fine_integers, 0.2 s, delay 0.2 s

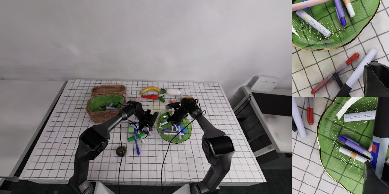R 357 -192 110, 0 15 -99, 39 -91 -14, 15. L 340 -31 104, -1 -40 -92, -91 39 -16, 14. Camera -65 10 894, 63 -2 -78, 1 -100 3
35693,-19164,11036,-29301,-5924,-404,1461,33969,-3088,10434,15368,-24242,4949,1384

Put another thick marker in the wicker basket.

35692,-19163,11034,-29313,-5928,-403,0,34460,-2212,11213,15627,-24260,4901,520
